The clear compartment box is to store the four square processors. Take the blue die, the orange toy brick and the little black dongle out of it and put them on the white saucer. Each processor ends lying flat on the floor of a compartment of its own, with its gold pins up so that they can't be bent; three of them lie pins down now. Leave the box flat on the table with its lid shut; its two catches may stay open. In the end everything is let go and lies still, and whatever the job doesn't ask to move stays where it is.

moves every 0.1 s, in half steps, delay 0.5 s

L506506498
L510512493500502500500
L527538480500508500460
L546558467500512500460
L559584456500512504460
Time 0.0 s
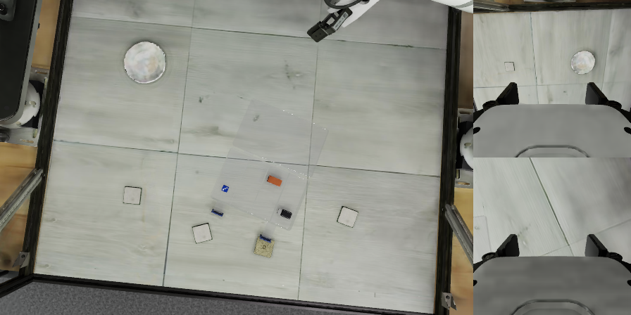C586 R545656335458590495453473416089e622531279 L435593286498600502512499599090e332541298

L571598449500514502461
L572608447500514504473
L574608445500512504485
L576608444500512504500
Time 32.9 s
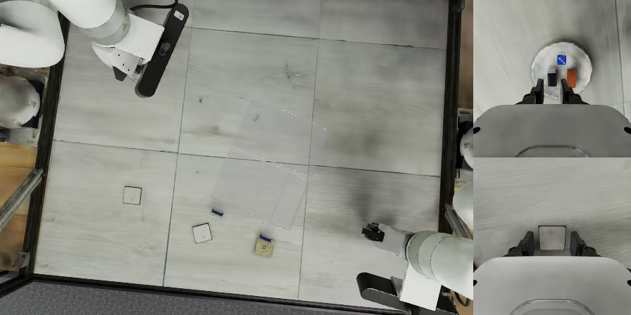C586 R585673220500600499596500473051e633528260 L449664314501600500537500593023e374528294

hold
hold
hold
hold
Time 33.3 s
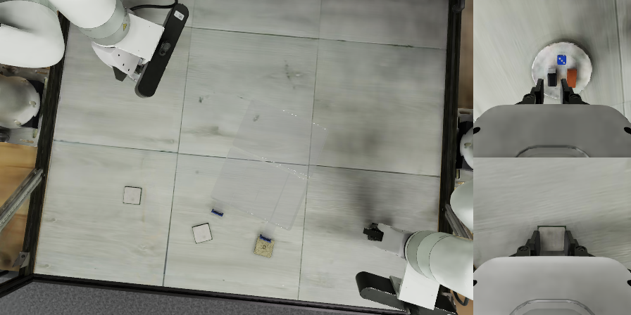C586 R585674220499600499596500473033e632528260 L449664314501600500537500593023e374528294

hold
hold
hold
R500500500500500500520
R500500500500500500520
R500500500500500500515
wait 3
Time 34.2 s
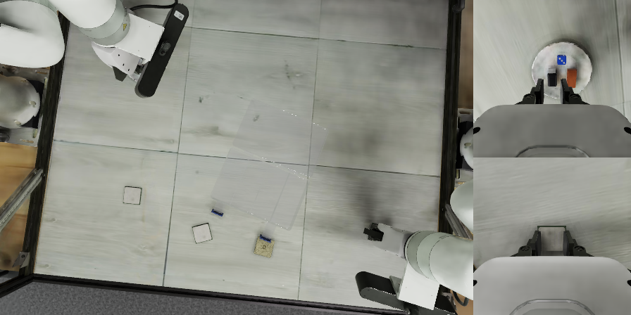C586 R585674220500600499596500472034e632528260 L449664314501600500537500593023e374528294

hold
R500496500
R500490500
R498476500
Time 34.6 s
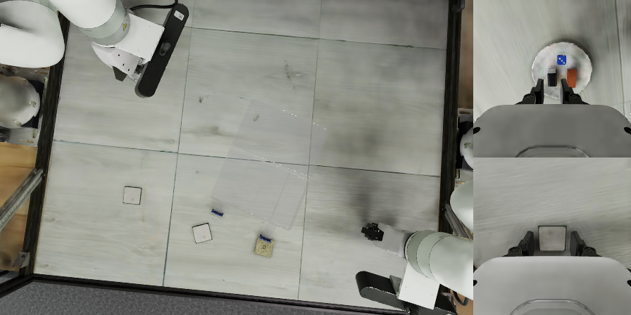C586 R585674220500600499596500472051e633528260 L449664314501600500537500593023e374528294

R498462500
R496466496
R496476496
R498492498
R498502500
R500504500
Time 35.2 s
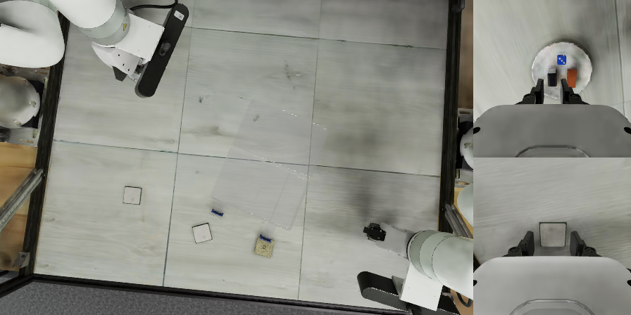C586 R585671220501600500596499472051e636528261 L449664314501600500537500593023e374528294

hold
hold
hold
R500504500
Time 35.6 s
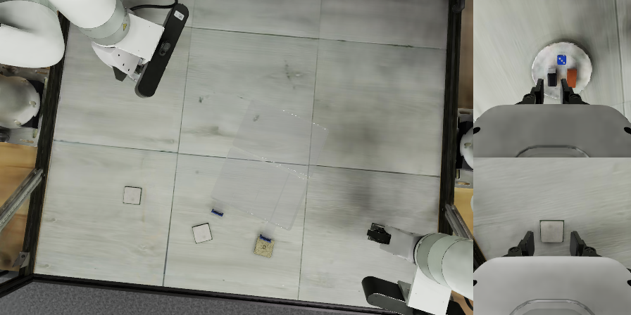C586 R585667220499600499596500473051e642527263 L449664314501600500537500593023e374528294

R500506500
R502518502
R502526500
R504528502
R502526502
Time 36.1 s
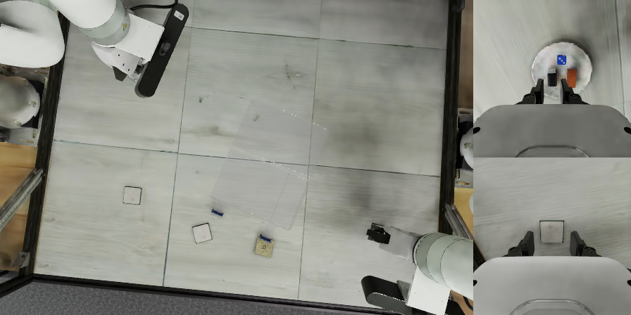C586 R585667220500600499596500472051e640527262 L449664314501600500537500593023e374528294

R502516502
R502508502
R500502500500500500479
R500500500500500500479
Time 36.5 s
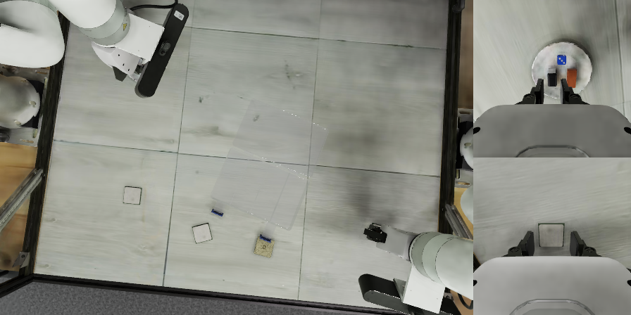C586 R585671219499600499596501473051e636528261 L449664314501600500537500593023e374528294

R500500500500500500485
R500500500500500500495
hold
hold
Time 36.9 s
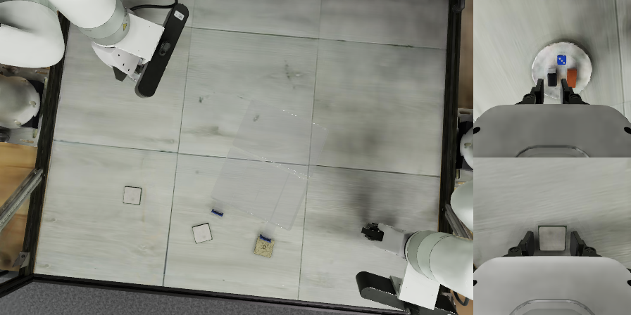C586 R585674220500600499596500473048e632528260 L449664314501600500537500593023e374528294

hold
hold
hold
hold
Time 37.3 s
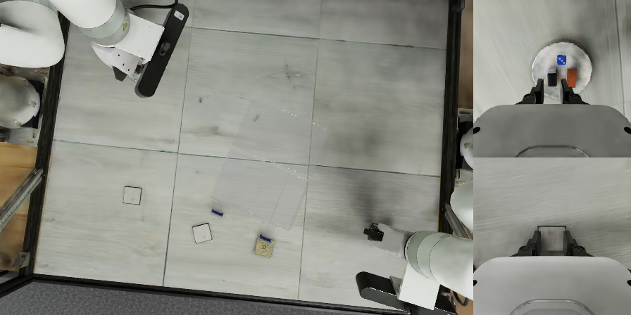C586 R585674219499600499596500473031e632528260 L449664314501600500537500593023e374528294

hold
R500502502500500500521
R500502502500500500521
R500500502500500500515
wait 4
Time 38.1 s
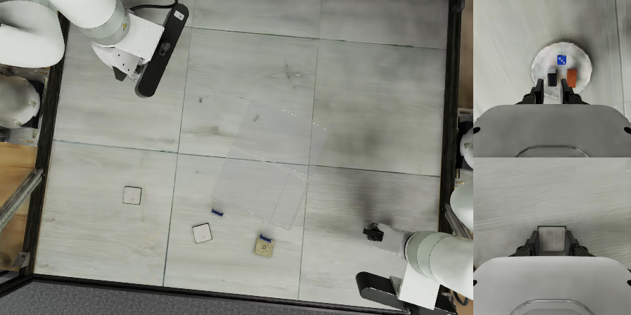C586 R585674220499600499596500473042e632528260 L449664314501600500537500593023e374528294

R500496500
R500492500
R500476498
R500462498
R496464496
R496476496
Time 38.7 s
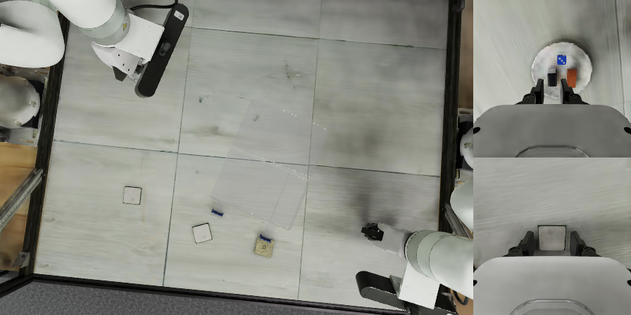C586 R585674220500600499596500473051e633528260 L449664314501600500537500593023e374528294

R498492498
R498502498
hold
hold
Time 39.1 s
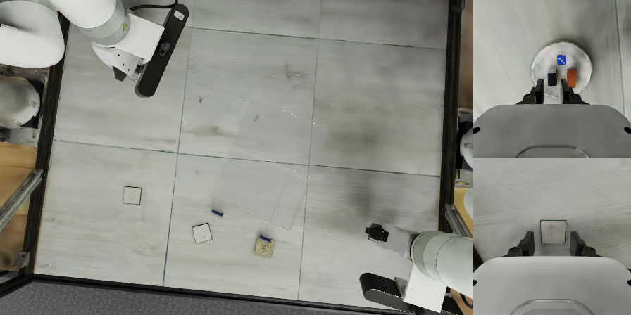C586 R585669220500600500596500473051e639527262 L449664314501600500537500593023e374528294

hold
hold
R500502500
R500506500
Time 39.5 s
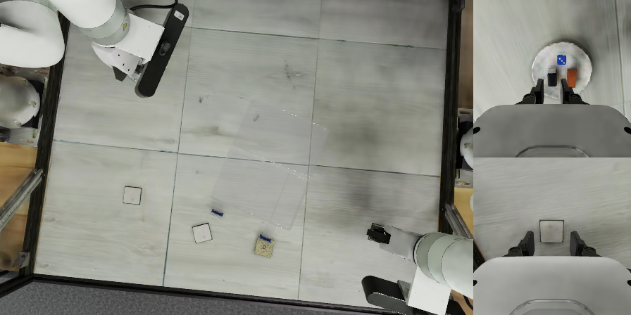C586 R585667220499600499596500473051e641527262 L449664314501600500537500593023e374528294

R502518500
R502528500
R504530502
R504526502
R502516502
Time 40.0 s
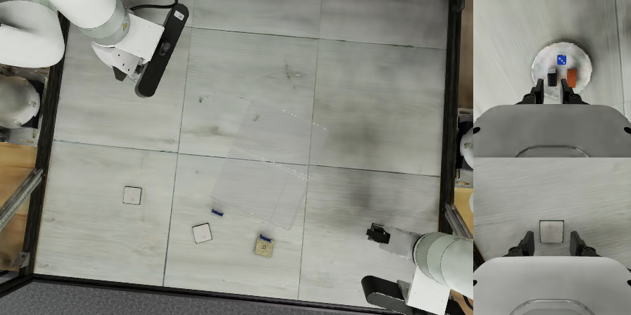C586 R585668220499600499596501473051e640527262 L449664314501600500537500593023e374528294

R502508502
R500502500500500500479
R500500500500500500479
R500500500500500500485
